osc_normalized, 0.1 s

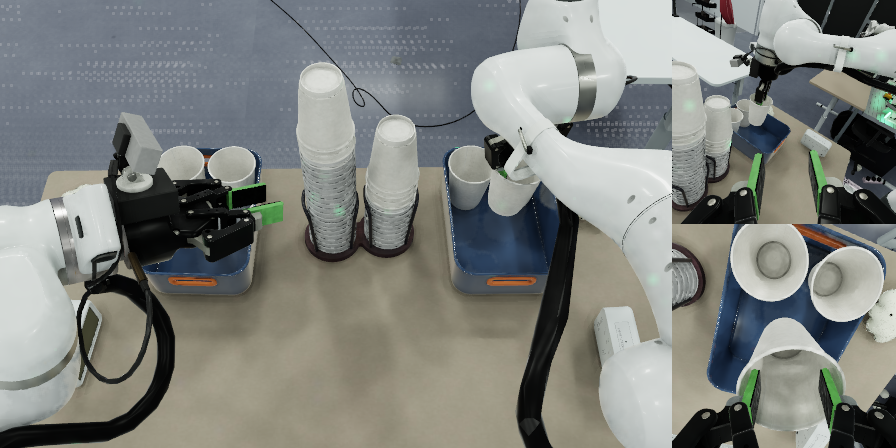R 665 -295 208, 0 -3 -100, 32 -95 3, 57. L 426 85 455, 41 -87 -26, -82 -48 33, 44. Camera 0 -4 1058, 55 1 -83, 0 -100 -2

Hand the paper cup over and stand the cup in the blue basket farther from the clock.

[0.002, -0.001, -0.141, 0.000, 0.000, 0.000, -0.28, 0.000, 0.000, 0.000, 0.000, 0.000, 0.000, 0.01]
